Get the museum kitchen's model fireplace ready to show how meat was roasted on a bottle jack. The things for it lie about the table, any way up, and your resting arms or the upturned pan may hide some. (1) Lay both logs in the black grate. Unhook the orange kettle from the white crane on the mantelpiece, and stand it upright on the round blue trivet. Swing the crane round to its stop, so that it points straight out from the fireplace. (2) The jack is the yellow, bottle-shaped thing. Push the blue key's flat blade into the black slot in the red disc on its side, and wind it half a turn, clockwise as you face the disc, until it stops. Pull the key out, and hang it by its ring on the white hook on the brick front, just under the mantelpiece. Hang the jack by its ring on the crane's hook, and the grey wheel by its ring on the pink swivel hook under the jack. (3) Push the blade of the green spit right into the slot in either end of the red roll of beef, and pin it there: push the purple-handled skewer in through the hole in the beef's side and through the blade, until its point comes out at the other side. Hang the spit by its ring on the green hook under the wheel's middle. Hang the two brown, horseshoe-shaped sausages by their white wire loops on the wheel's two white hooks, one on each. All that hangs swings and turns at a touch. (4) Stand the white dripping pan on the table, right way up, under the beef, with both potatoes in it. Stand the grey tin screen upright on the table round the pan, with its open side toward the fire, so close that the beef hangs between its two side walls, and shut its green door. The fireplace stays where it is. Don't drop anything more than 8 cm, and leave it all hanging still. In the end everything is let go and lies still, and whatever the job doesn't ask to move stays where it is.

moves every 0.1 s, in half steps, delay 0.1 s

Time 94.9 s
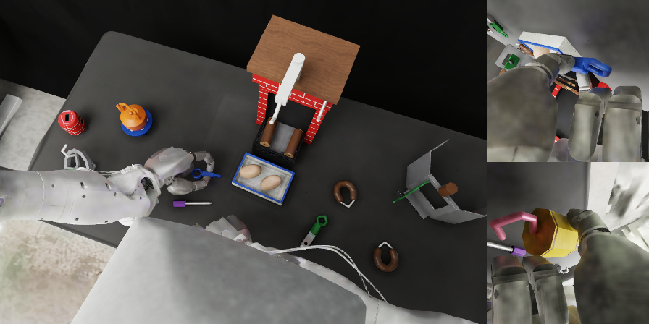C571 R473702264464593494525503403044e576636216 L476707311562578496511497599009e395611274

R516484511498500510490 L508488494485502496494
R528466520497502519490 L515474489470506491494
R548444536497506529490 L520454487455510487494
R561426546498506540490 L527444482443514483494
R571418554497506543490 L531436480437516479494
R571418554495506544490 L533436479435514480494
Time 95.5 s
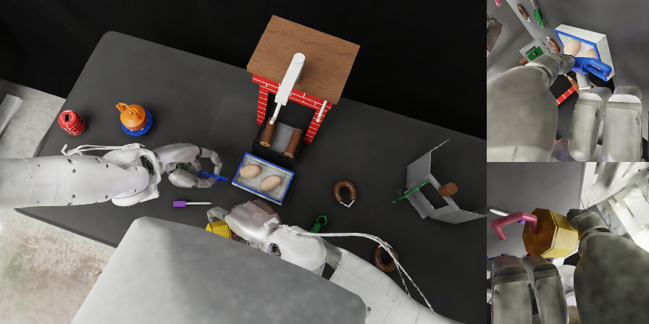C571 R485687272441580492521506402044e584630210 L482697306568562461522534591009e394607275

R570416552496508545490 L533438479435514480494
R573416554496508545490 L534438479437516479494
R568418551497506545490 L535438476437516479494
R564420549497506543490 L535436476435516480494
R557432541496506537490 L534442477439516480494
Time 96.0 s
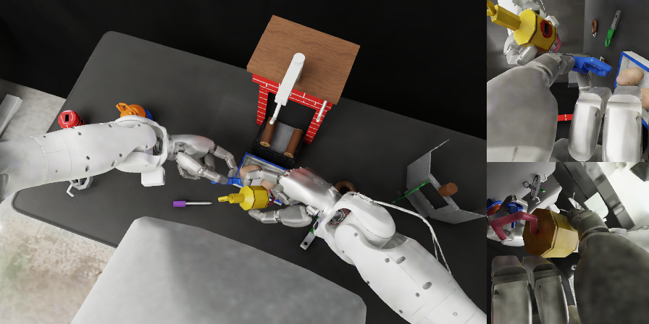C571 R505664286412547494512509401044e590625205 L490680300567511427543574551009e400608278

R545444535497504529490 L530448478442514481494
R533460525499502522490 L527458482455510487494
R522472517498502516490 L525466487470508491494
R510486509499502507490 L526472495485504496494
R502498504 L529478501
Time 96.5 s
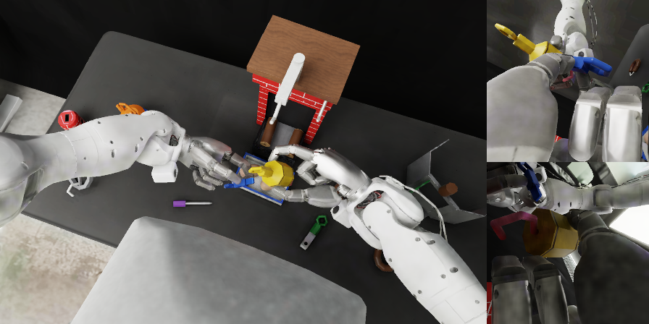C571 R515652293404527496507509401044e591624205 L498668296559472424557581514009e409612280

L516488502
L506496499
hold
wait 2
L503498501
L505496502
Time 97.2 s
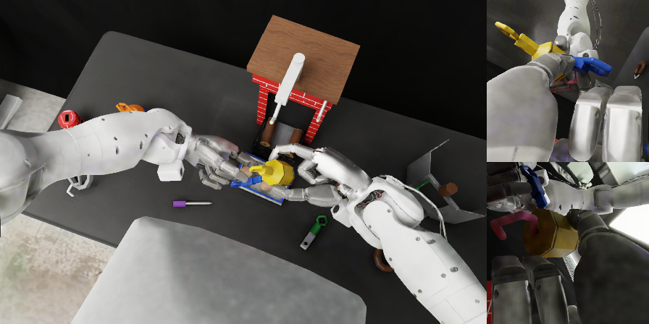C571 R515652294404527496506509401044e591624205 L501666296559471424557581513009e410611281

L505496502501498502494
L505496502
L505494502499498503494
L504496500
L503498501
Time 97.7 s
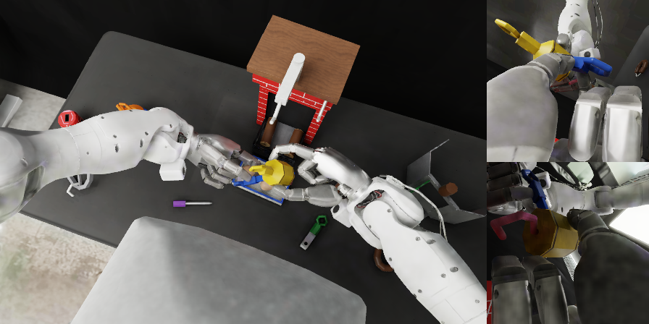C571 R515652294404527496506509401044e591624205 L502665296560472425555582514009e410610281

L504496500
L506496499
L504496500
L504496500
L507496501
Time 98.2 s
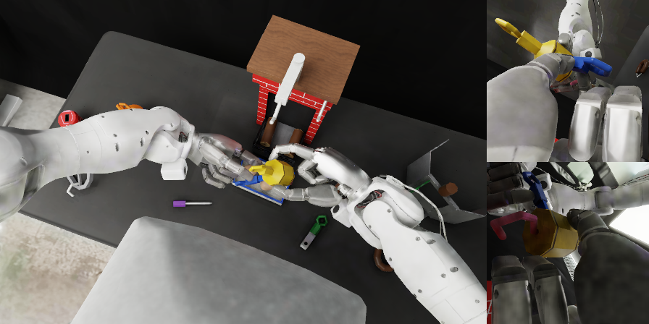C571 R515652294404527496506509401044e591624205 L503664296560472425555582514009e410610282

L507496501
L504496500
L504496500
L507494501
L507494501
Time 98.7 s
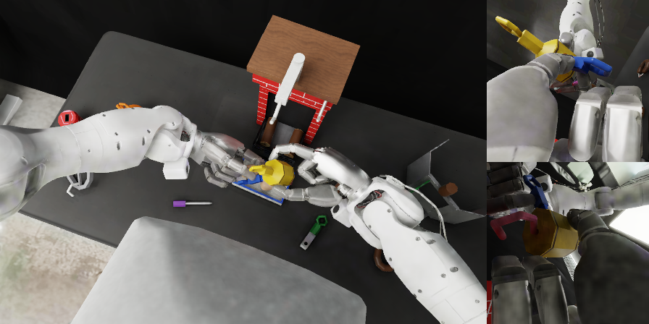C571 R515652294404527496506509401044e591624205 L504663296560472425555582514009e410609282

L506496499
L506496499
L506496499
L506496499
L504496500
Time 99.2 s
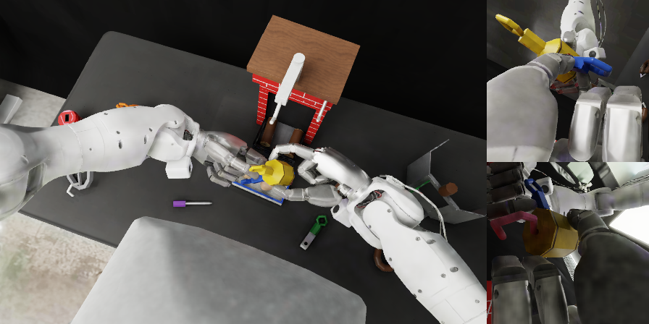C571 R515652294404527496506509401044e591624205 L506662296560472425555582514009e411609282

hold
hold
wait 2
R500498500491504499490 L500500500507496501494
R500498500485510500490 L500500500513490501494
R502498499485514500490 L498498501515490500494
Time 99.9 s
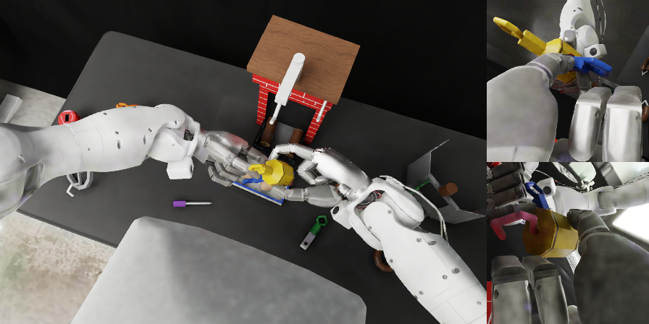C571 R515652294404527497504504400044e591624204 L507662296562475426555582518009e410608282

R500500500484514498490 L497500499513490501494
R500498500482512499490 L497500499513488501494
R500498500483512501490 L498500501516488502494
R500498500485512500490 L498500501516490502494
R500498500484514498490 L497498499515490500494
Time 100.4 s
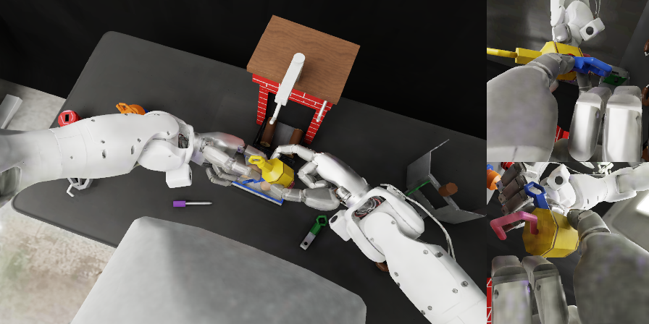C571 R515652294404528504493490401044e593622201 L507662296569484430551579533009e404606281

R500498500482514499490 L497498499515488500494
R500498500483512501490 L498500501513488501494
R500498500485512500490 L498500501513490501494
R500498500485512500490 L497500499515490500494
R500498500482512499490 L497500499515488500494
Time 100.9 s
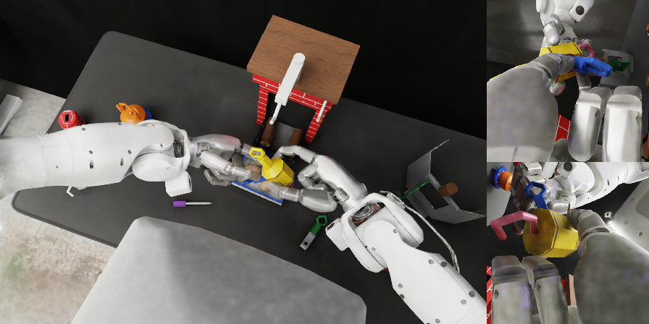C571 R515652295405530511481474405044e595620198 L506661296576494436547574549009e399604279

R500500500482514499490 L498500501515488500494
R500498500485514500490 L498498501516490502494
R500498500485512500490 L497500499514490503494
R500498500482512499490 L497500499513488501494
R500500500482512499490 L498500501515488500494
